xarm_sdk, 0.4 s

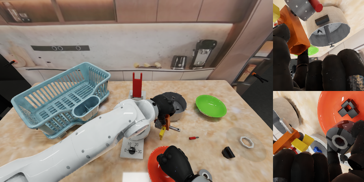R 282 -140 97, 13 -9 -99, -88 -46 -7, 47, tips -14 -124 190, -12 -175 189, -10 -141 106, 3 -138 95, 18 -131 88. L 442 -137 161, -22 -38 -90, 86 -51 0, 25, tips -4 135 182, -2 172 178, -14 141 92, 4 140 85, 17 139 82. Camera 170 -9 615, 70 1 -71, 1 -100 0
right.set_servo_cartesian([282.0, -140.0, 96.6, -175.7, -8.2, -63.1])
right.set_gripper_position(426)
right.move_thumb(-13.6, -123.6, 189.8)
right.move_index(-12.3, -175.1, 188.7)
right.move_middle(-9.5, -140.5, 106.0)
right.move_ring(3.0, -137.5, 94.9)
right.move_little(18.4, -130.7, 87.7)
left.set_servo_cartesian([441.8, -137.4, 161.4, 179.8, 26.2, 59.2])
left.set_gripper_position(229)
left.move_thumb(-4.3, 134.8, 181.6)
left.move_index(-2.3, 171.8, 178.0)
left.move_middle(-14.4, 140.5, 92.0)
left.move_ring(3.7, 140.1, 85.0)
left.move_little(17.2, 139.1, 81.6)

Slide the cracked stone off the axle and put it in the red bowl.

right.set_servo_cartesian([273.9, -130.2, 72.0, -178.0, -11.5, -58.8])
right.set_gripper_position(254)
right.move_thumb(-14.3, -124.1, 189.7)
right.move_little(18.3, -130.8, 87.6)
left.set_servo_cartesian([441.5, -137.4, 161.1, 179.9, 26.2, 59.3])
left.set_gripper_position(53)
left.move_thumb(-4.4, 134.8, 181.6)
left.move_index(-2.4, 172.0, 178.1)
left.move_middle(-14.5, 140.6, 91.9)
